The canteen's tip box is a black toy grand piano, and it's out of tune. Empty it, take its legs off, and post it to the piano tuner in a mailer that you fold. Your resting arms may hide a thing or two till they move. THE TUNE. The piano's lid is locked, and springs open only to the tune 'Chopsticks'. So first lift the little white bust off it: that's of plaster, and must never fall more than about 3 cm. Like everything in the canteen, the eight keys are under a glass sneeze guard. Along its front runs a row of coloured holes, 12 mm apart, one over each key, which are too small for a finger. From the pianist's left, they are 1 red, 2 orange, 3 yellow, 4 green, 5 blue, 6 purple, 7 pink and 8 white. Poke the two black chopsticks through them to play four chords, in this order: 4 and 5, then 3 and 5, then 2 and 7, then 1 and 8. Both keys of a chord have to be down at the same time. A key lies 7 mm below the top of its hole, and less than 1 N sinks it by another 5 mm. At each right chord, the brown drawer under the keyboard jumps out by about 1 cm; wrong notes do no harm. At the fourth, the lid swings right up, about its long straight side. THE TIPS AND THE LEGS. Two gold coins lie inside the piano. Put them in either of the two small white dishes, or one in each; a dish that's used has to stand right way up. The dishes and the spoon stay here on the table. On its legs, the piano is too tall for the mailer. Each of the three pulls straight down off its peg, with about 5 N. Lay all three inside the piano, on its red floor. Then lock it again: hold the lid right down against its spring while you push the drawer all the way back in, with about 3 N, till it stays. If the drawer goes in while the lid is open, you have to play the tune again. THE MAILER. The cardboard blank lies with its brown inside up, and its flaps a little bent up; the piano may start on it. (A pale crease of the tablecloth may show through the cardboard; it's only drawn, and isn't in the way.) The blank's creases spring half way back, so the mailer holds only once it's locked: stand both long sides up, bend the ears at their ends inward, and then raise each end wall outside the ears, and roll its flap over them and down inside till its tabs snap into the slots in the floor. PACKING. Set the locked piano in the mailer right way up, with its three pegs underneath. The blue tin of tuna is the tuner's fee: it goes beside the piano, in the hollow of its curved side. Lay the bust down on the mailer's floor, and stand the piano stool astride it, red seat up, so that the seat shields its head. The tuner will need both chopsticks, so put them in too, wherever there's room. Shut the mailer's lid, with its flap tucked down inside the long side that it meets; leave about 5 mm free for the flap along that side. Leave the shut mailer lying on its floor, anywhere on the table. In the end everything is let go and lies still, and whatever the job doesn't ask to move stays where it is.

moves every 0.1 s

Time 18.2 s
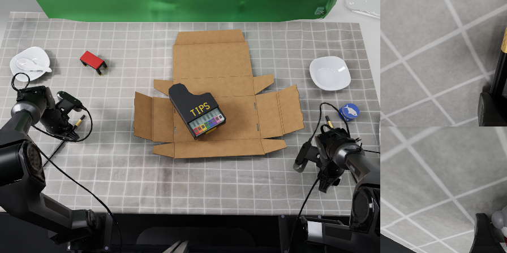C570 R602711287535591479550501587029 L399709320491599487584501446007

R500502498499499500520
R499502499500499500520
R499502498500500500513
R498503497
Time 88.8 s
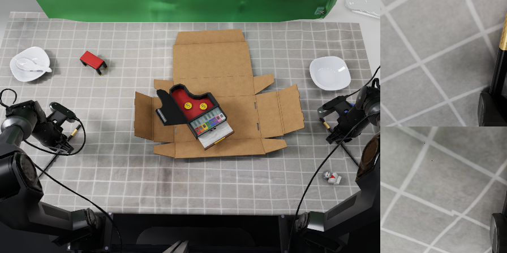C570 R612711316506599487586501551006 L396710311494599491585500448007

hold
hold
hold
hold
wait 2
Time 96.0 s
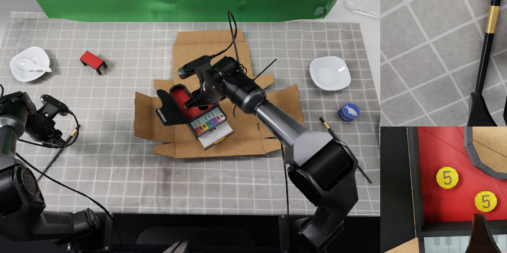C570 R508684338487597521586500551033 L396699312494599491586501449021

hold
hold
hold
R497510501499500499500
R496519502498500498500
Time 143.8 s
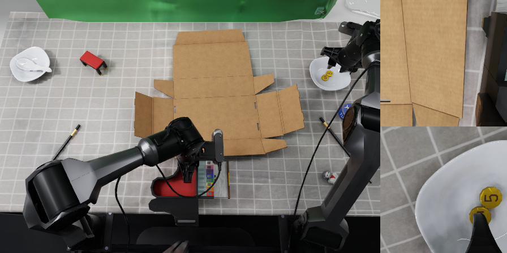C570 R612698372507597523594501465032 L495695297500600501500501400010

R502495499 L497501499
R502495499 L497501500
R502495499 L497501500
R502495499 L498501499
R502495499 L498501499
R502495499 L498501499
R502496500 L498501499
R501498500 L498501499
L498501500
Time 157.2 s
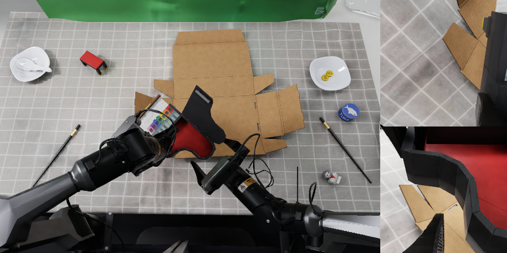C570 R506676301440534572565469569087 L480676299512596523567475570010

R490500506
R493498504
R493498505
R493499506
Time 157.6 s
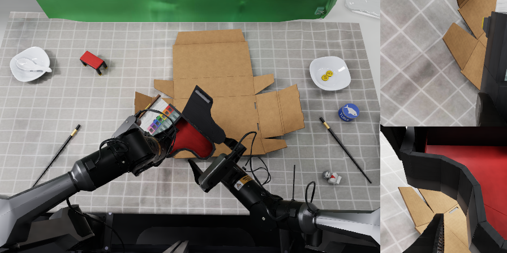C570 R505677302440534572565469569087 L480676299512596523567475570010

R493499506
R495497504
R496496502
R497496501
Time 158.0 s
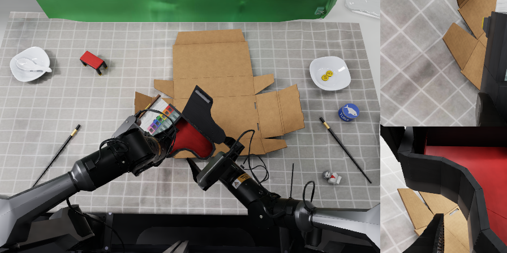C570 R504677303440534572565469569087 L480676299512596523567475570010

R497497501
R497497501
R497497501
R497496501
R497496501
R498497501
R499498501
R499498501
R499498501
R499498501
R499498501
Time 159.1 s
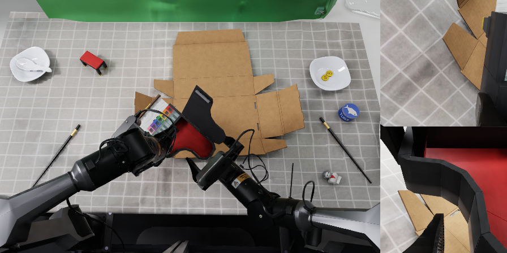C570 R504677303440534572566470569087 L480676299512596523567475570010

R499498501
R499497500
R499497500
R498497500
R499498500499500501460
R499498500499500501460
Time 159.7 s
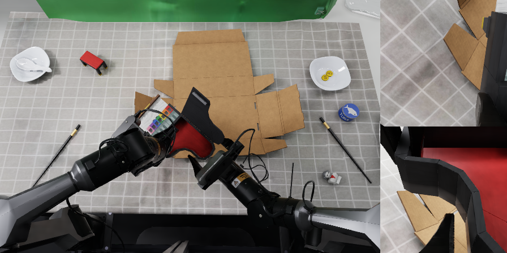C570 R504677304440535572566471569064 L479676299511597523567475570010

R498498500499500501467
R498497499500500500485 L502501500
R498497499500499500485
R498497500501499500485
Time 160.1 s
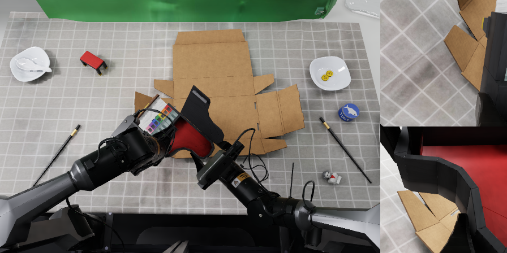C570 R504677304440535572567472569055 L479676299511597523567475570010

R498493500
R498489499
R498485499
R497483499
R497484499
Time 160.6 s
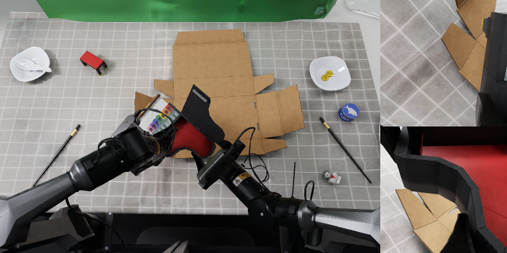C570 R505676304441537572566471569055 L480675299513596524566474570010

R496485499 L499502500
R495485500501499503490 L499502499
R495485500501499503490 L499502499
R495485500501499503490 L498502499
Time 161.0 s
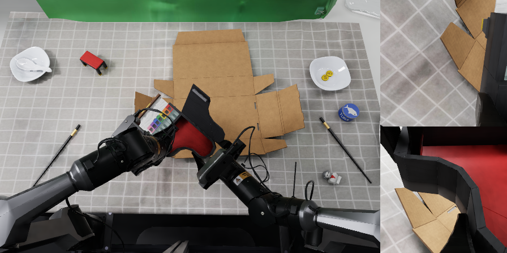C570 R505676304441538572566471569055 L480675299513596524566474570010

R495485499501499504490 L498502499
R495485499502499504490 L498502499
R495485500502499504490 L498502499
R495484500502499504490 L498502499
R495484500502499504490 L499502499
R495484500502499504490 L499502499
R495484500502499504490 L499502499
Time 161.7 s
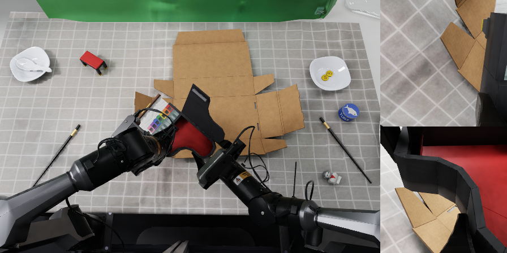C570 R505676304442538572566470569055 L480675299513596524566474570010

R495484500502499504490 L499502499
R495485500501500504490 L498502500
R495486500501500504490 L498502500
R496488500502500504490 L498503500
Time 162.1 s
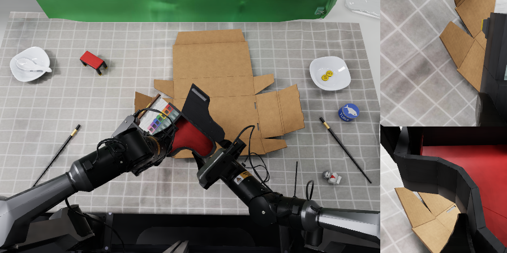C570 R505675304442538572565470569055 L480675299514596524565473571010

R496488500501500504490 L498503500
R496488500501500504490 L498503500
R495488500501500504490 L498503500
R495489500501500504490 L498503500
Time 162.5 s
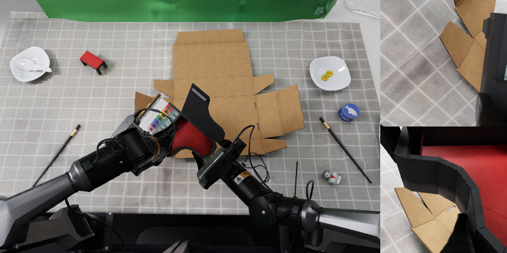C570 R505675304442538572565470569055 L480675299514596524565473571010

R495489500501500504490 L498503500
R495489500501500504490 L498503500
R495489500501500504490 L498503500
R495489500501499504490 L498503500
R495489500501499504490 L498503500
R496490500501500504490 L498503500
R496490500501500504490 L499503500
R496489500501500504490 L499503500
R496489500501500504490 L499503500
R496489500502500504490 L499503500499500502521
R496488500502500504490 L499503500499500502521
R496489500501500504490 L498496498500500500516
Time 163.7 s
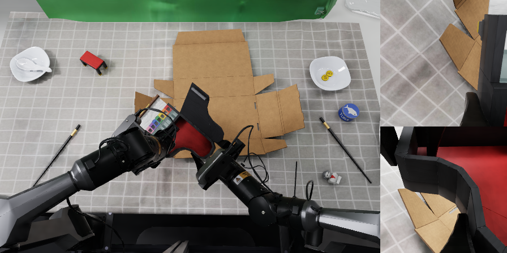C570 R504675303441539571565470570055 L480675299512596524567474569029

R498489502502501504490 L498490496501499497500
R499489503502501504490 L497486494501499496500
R501490504502502504490 L497485494501499496500
R502492504502502503490 L497486494501499497500
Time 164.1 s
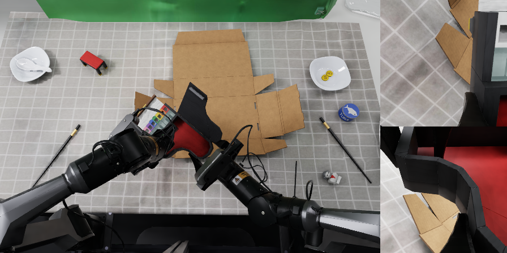C570 R503673303439537570564472571055 L480673299515595526567471568030

R503495504502502502490 L498489495500498497500
R504495504502502501490 L498489494500498497500
R504496504502502502490 L498488494500498497500
R504496504502502501490 L498487494500498497500
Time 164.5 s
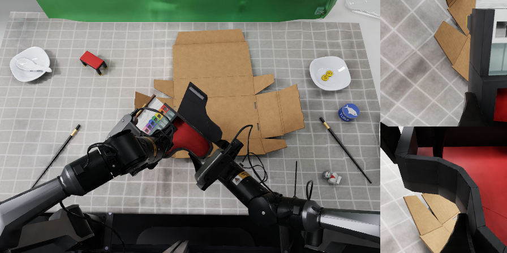C570 R502673302439537570564472571055 L480670298516595527568469567030

R504496504501502501490 L497488495500498497500
R504497504501502501490 L497489495500498497500
R504497505502503501490 L498491495500498497500
R504498505502503501490 L499493496500498497500
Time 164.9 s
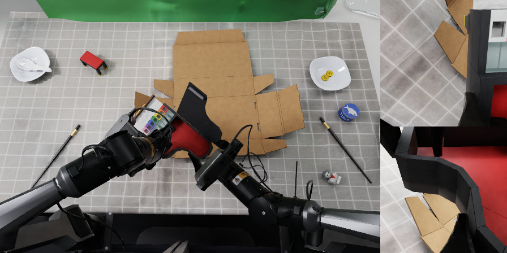C570 R502672302438537570564472572055 L479669298517595527567469567030

R505497505502503501490 L499494496500498498500
R505498505502503501490 L499494497499498498500
R505498505502503501490 L499495497499497498500
R505498505501503501490 L498495497499497498500
R505498505502503501490 L498495497499497498500
R505498505502503501490 L498495497499497498500
R505498505502503501490 L498495497499497498500
R505498505502503501490 L499495497499497498500
R505498505502503501490 L498495497499497498500
R505498505502503501490 L499496497499498498500
R505498505502503501490 L499497497
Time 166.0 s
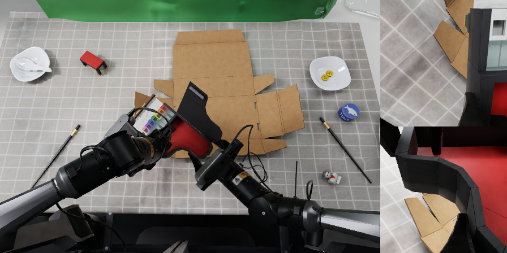C570 R502672303439536570565472571055 L479668298517595528567468567030

R504498505 L499497497
R504500503 L499497497499498498500
R503501502 L499497497499498498500
R502502501 L499497497499498498500
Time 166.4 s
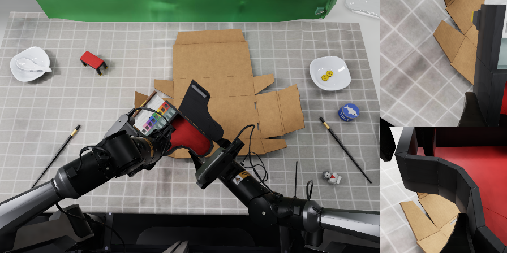C570 R503671303439535571566472570055 L479668297517594528567468567030

R502502501 L499497497499498498500
R502502501 L499498497499498498500
R502502501 L499499498
R502502501
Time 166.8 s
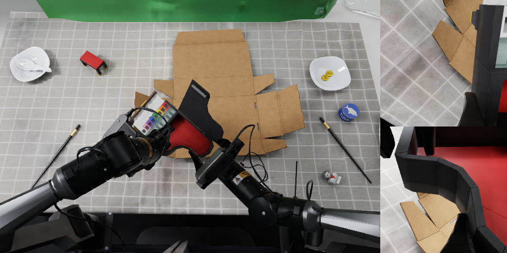C570 R503671303439535571566472570055 L479667297518594528567467567030

R502502501
R502502500 L500500498
R502502500 L500500498
R502502501
R502502501
R502501500
R501501500
R502502501
R502502501
R502502501 L499491497502500497500
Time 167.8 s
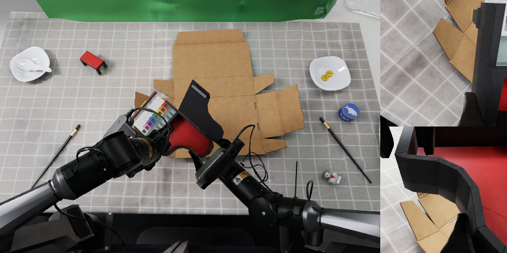C570 R503671303439535571566472570055 L479667297519594528566467567030

R501501500 L499481495504501494500
R503495510500503506490 L498477497506505494500
R505489520501505513490 L500478499508510495500
R506487524500506517490 L499482501510516498500
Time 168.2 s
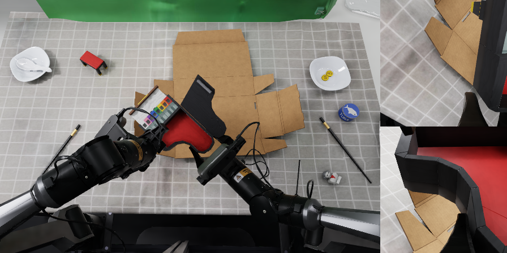C570 R503670305439531573569476569055 L478661296525591532565460564030

R505487522500505518490 L500485503511520500500
R503491517499503515490 L500488505513521501500
R503493513499501513490 L499491506513521502500
R502495511498500512490 L498494506513521503500
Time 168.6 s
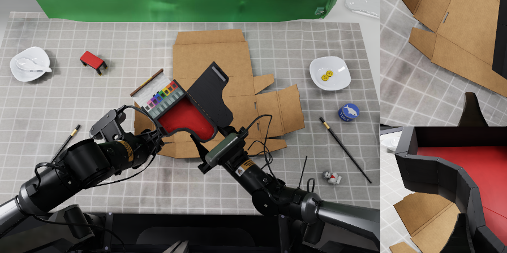C570 R504666312436520574575491566055 L477656296533587536579453540030

R502496510498500512490 L497495506513521504500
R502496508498500511490 L497497506514521505510
R502496507498499511490 L498497507514520505510
R502497507497499510490 L498498507515520506505
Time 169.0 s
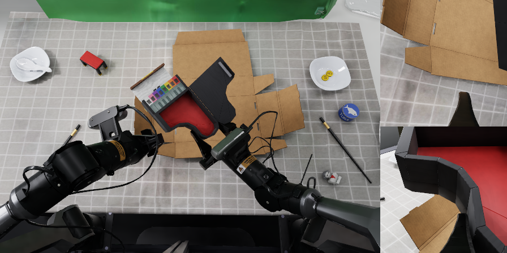C570 R504665313433515573574503567055 L475655298538584540587454515039

R502498506496499510490 L498498507515519506500
R502499505496498509490 L497499507515519507500
R502499504496498509490 L497499508515519507500
R502499503495497509490 L497500508515519508500
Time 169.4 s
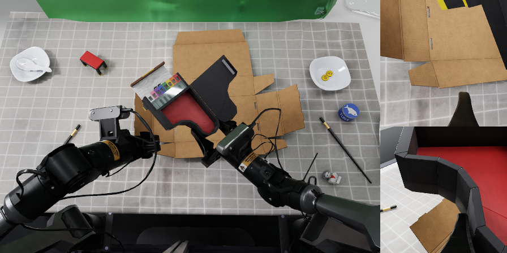C570 R504665314430513570571512569055 L473655299540581544591459493040

R501500502495497509490 L497500508515518508500
R501501501494497509490 L497501508516518508500
R501502501493497509490 L497501508516517508500
R502502500492497509490 L497501508516517509500
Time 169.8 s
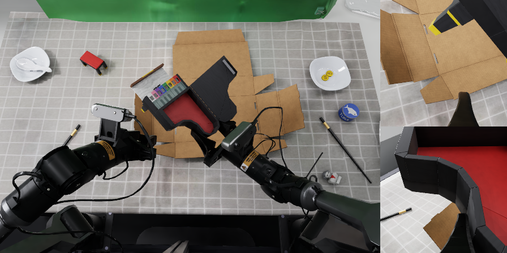C570 R503666313425512565566526571055 L471656302542577549590472467040

R502503499492496509490 L497501509516517509500
R502505498491496509490 L497502509516517510500
R502506497489495509490 L497502509516517510500
R502508495487494509490 L497503509516516510500
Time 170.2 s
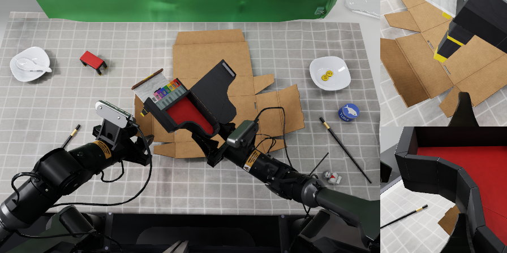C570 R503668312420513559559540571055 L469657304543573553584489447040

R502509494485494509490 L497503509516515511500
R503511492484494508490 L498503509514513510500
R503511492485495507490 L498503509512511508500
R503509493487496506490 L498502508510509506500
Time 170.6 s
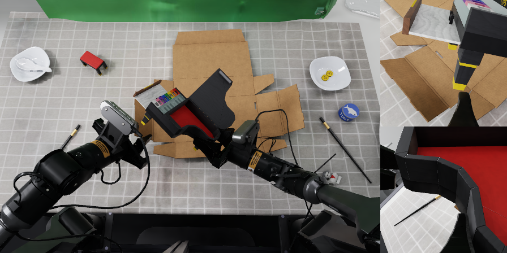C570 R503672308415516550550556566055 L468658306543571556576505435040

R503507495489497504490 L500502506507506504500
R504505497491498504490 L501501505505504502500
R504505497492498503490 L501501505504502501500
R504505497492499503490 L501502505504502501500
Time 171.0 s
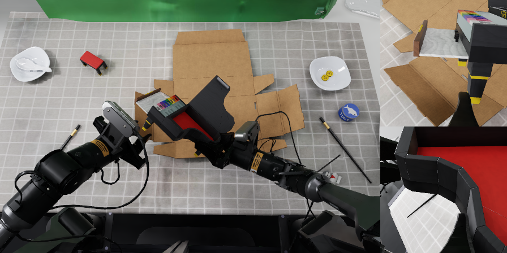C570 R504674306413520545546565561055 L468659307544570557573510432040

R503506497492499503490 L501502504504502502500
R503504499494500503490 L501502504503502501500
R503502501497501503490 L501501504
R502500503 L501500503
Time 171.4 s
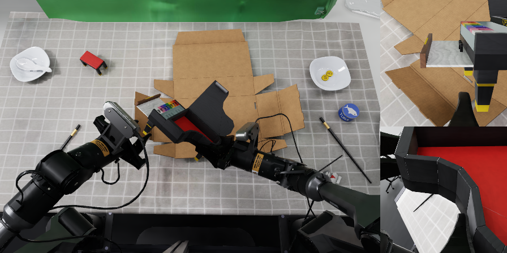C570 R504676304412521542544569558055 L468659308544569557571512431040

R502499504 L501500503
R503499504 L501500503
R503499504 L501500503
R503499504 L501501503
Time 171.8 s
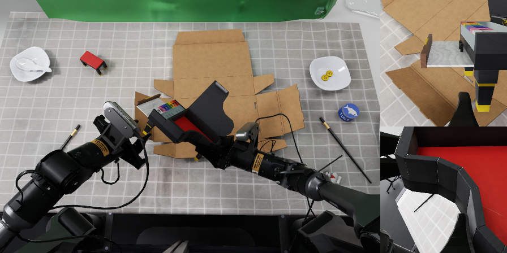C570 R504676304411521541543569558055 L467659308544569557571512431040

R502499504 L501501503
R502499504 L502500503
R502499504 L502500503
R502499504 L502500502
R502499504 L502500502
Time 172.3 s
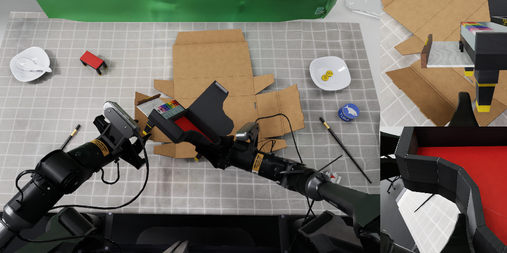C570 R504676304411521541543570557055 L467659308544569557571512431040

R502499504 L501500503
R502499503 L501500503
R502499502 L501500503
L502500503
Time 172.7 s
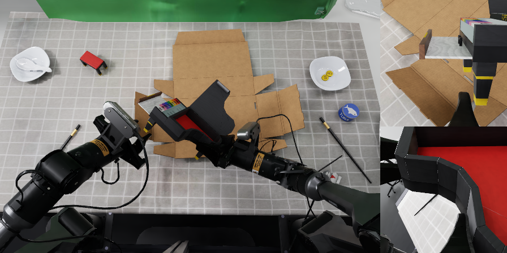C570 R504675305412520543543570557055 L467659308544569557571512431040

L502500503
L502500502
L502500502
L505508507
L508516512501499498500
L510520515
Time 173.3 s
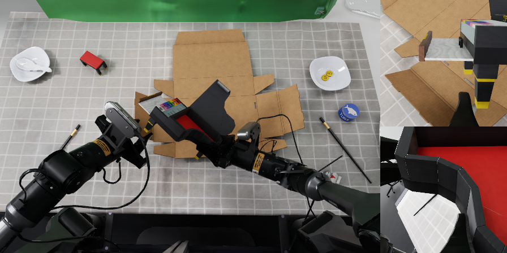C570 R505676305412520543544570557055 L468660308545568558571512431040

L511522515500499498500
L509517513
L508512511
L505507508
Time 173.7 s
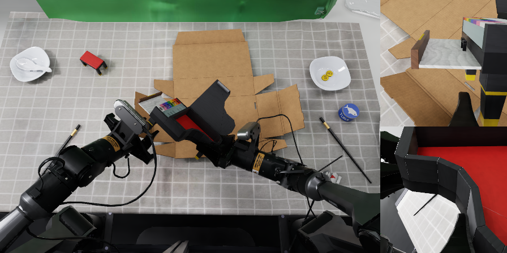C570 R505675305412520543544570557055 L471666312545568558572511431040

L503504505
L501503504501499499467
L501503503501499499467
L501502503501499499481
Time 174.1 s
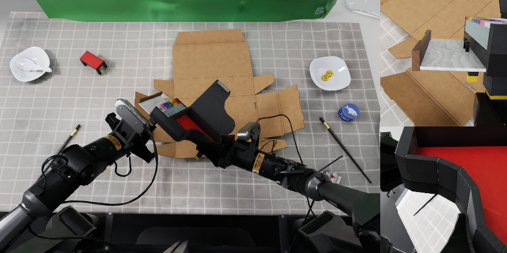C570 R505676305412520543544570557055 L471667313545568558572510432014

L501502503501500500493
L501502503500500500493
L501502502501500500493
L500507500500500500490
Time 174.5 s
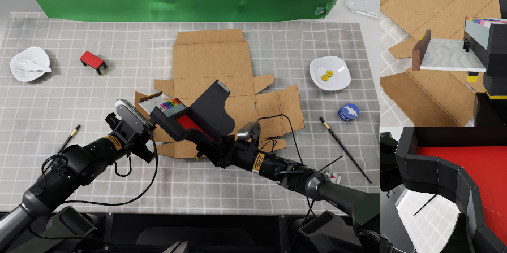C570 R505676305412520543544570557055 L471667313545568558572510432014

L499512497498500501490
L497515496497499502490
L496517494496499502490
L495518493495497501490
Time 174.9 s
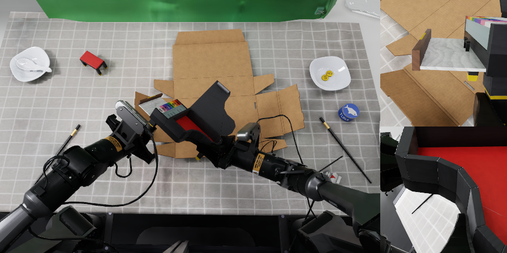C570 R505676305412521543544569557055 L471668312545569557573509432014

R499497501 L496518493494495499490
R499496502 L496518493494496500490
R499496502 L495517494494497501490
R499496502 L494517495498502506490
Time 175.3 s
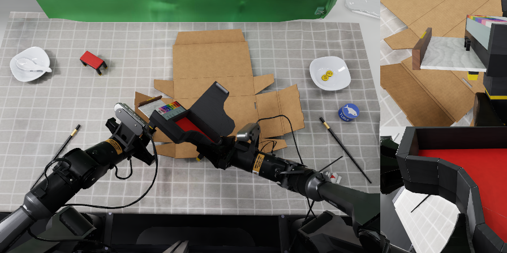C570 R505677304412522543545569557055 L471670311544569557575506434014

R499496502 L492518495500507509490
R499495502 L492519494500507509490
R499494502 L492519493499505507490
R499494503 L493518492496499502490
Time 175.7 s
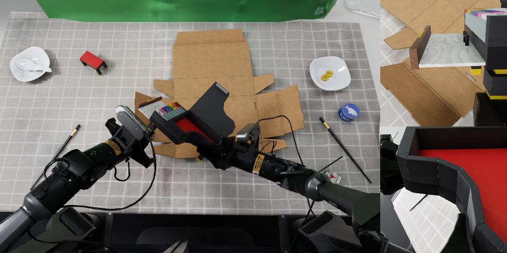C570 R505677304412522543545569557055 L469672310544571556571512430014

R499493503 L494517492494495499490
R499495502 L497510495496495498490
R499498502 L499504499498497498490
R500499502
